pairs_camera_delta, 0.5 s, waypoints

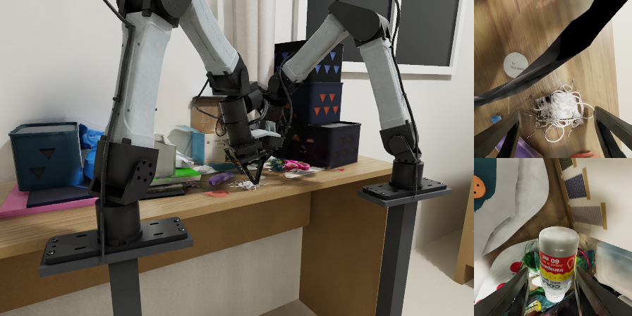R 75 -11 1008, -17 78 61, -12 -63 77, 51. L 29 39 794, 22 91 36, 35 27 -90, 81. Camera 251, 0 -97 -23

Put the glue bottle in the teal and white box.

R: position x=-9 y=+2 z=+10 rotation rx=-0.2 ry=+2.9 rz=+0.3 grip=-2 | L: position x=-3 y=+21 z=-1 rotation rx=-3.2 ry=-0.5 rz=+2.1 grip=+1
